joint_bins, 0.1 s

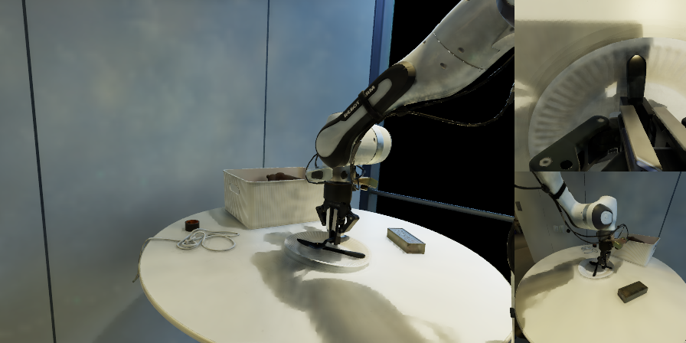R joints 19 -7 -41 -137 -7 131 -101, 448 -179 23, -1 0 -100, -100 10 1, 13. Camera 29 492 322, 74 -66 -15, -66 -75 2

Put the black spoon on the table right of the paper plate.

127 126 129 131 127 123 140 0
